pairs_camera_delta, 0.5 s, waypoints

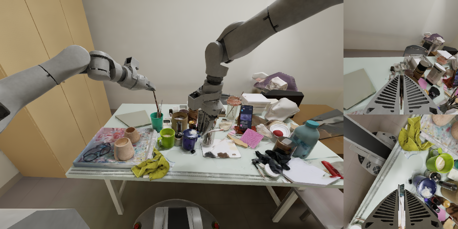R 142 77 637, -4 82 56, -47 -51 72, 14. L -103 -143 772, 42 7 91, 91 -4 -42, 6. Base. Camera 593, -1 -86 -50

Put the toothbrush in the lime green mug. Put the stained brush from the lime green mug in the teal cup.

R: position x=-118 y=-69 z=-43 rotation rx=-3.1 ry=-10.0 rz=+16.6 grip=-14 | L: position x=+1 y=-28 z=+44 rotation rx=+0.7 ry=-6.1 rz=+8.9 grip=-6 | base forward=+0 left=+0 turn_left=+0.0
